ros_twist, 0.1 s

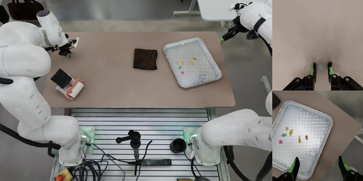R 514 -486 233, 32 29 -90, 67 -74 0, 87. L 561 488 13, 1 -1 -100, -99 10 -1, 28. Camera -164 10 971, 42 1 -91, 0 -100 -1

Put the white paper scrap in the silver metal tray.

right_twist: {linear: {x: 0.000, y: 0.000, z: 0.000}, angular: {x: 0.00, y: 0.00, z: 0.00}}
right_gripper: {position: 0.087}
left_twist: {linear: {x: 0.000, y: 0.000, z: 0.000}, angular: {x: 0.00, y: 0.00, z: 0.00}}
left_gripper: {position: 0.000}
